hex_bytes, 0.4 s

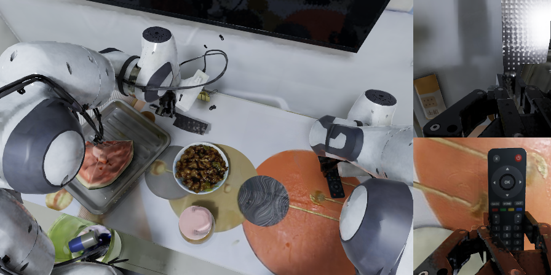R 403 898 339, 1 99 -17, -100 0 -6, 42. L -120 850 538, -1 100 -1, -42 -1 -91, 16. Camera 951, 0 89 46, 100 0 0

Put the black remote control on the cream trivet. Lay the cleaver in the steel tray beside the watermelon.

5E3624784800800800F8857994A8838107FB82FFFF
